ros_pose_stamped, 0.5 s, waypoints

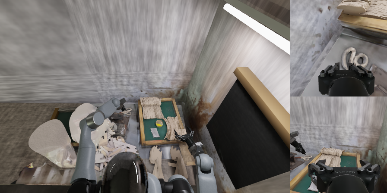R 425 -346 272, 93 25 -27, 26 -97 0, 102. L 775 128 44, 46 -19 -87, -80 -52 -31, 24. Camera -69 -49 1231, 65 -3 -76, -2 -100 2
right_pose: {position: {x: 0.4251, y: -0.3456, z: 0.2721}, orientation: {x: -0.789, y: -0.102, z: -0.600, w: 0.080}}
right_gripper: {position: 0.1018}
left_pose: {position: {x: 0.7753, y: 0.1275, z: 0.0441}, orientation: {x: -0.833, y: 0.491, z: -0.254, w: 0.036}}
left_gripper: {position: 0.0237}

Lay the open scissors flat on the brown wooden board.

left_pose: {position: {x: 0.7954, y: 0.1137, z: 0.0065}, orientation: {x: -0.831, y: 0.486, z: -0.270, w: 0.022}}
left_gripper: {position: 0.0250}
